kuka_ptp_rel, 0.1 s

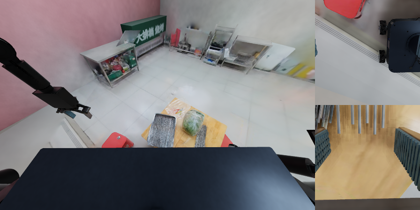R joints -71 28 -78 44 24 57, 203 -482 20, 5 -1 -100, -15 -99 0, 59. L joints -22 8 -111 79 -110 151, 366 423 596, -1 0 -100, -3 -100 0, 84. Torso joints 351. Base. Camera 110 -1 1035, 61 0 -79, -1 -100 0

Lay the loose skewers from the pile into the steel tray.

R: PTP_REL {A1 0.06, A2 0.04, A3 0.32, A4 0.73, A5 -0.01, A6 -0.73}
R: GRIP(58.3)
